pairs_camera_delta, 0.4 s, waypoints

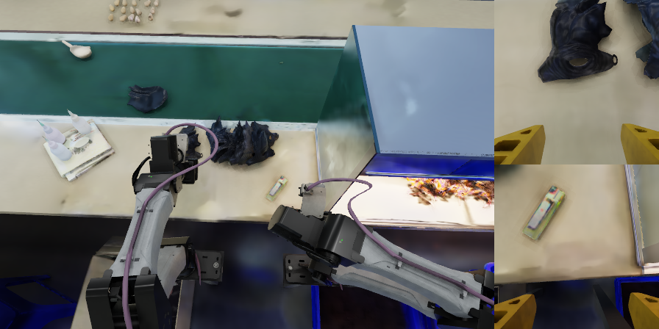R 145 132 713, 2 -14 99, 100 9 -1, 63. L -195 4 801, -6 -17 98, 100 2 7, 53. Camera 810, 0 -44 -90

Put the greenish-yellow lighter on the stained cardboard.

R: position x=+9 y=+6 z=-17 rotation rx=-2.6 ry=-5.0 rz=-5.9 grip=+1 | L: position x=+43 y=+20 z=+0 rotation rx=-2.6 ry=+2.9 rz=+4.4 grip=-1
